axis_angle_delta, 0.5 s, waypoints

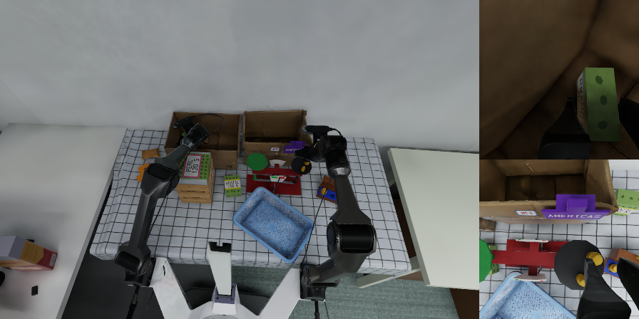R 390 -273 236, 42 3 -91, 7 -100 0, 29. L 559 232 52, 43 38 -82, 63 -78 -3, 50. Camera -155 -40 1026, 54 3 -84, 7 -100 2

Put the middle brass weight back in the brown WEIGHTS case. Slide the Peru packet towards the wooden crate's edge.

right position: 0.8 0.0 -2.7; rotation: -0.14 0.99 -0.03 0.8; gripper: 2.8
left position: -0.2 -4.6 7.2; rotation: -0.32 -0.14 -0.94 14.3; gripper: 5.0
